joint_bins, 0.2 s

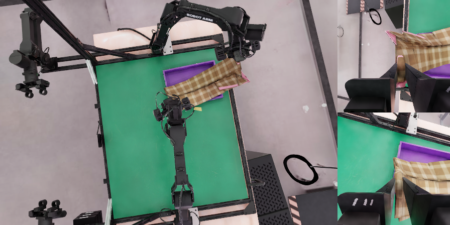R joints -4 126 106 -27 -5 -16, 26 126 136, -5 67 -74, 97 21 13, 12. L joints 64 103 108 -73 8 62, 350 257 262, 26 -32 -91, -96 -5 -26, 12. Camera 5 -56 1214, 0 12 -99, 99 -15 -1

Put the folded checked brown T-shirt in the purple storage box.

129 136 137 130 135 131 0 131 134 135 125 131 133 0
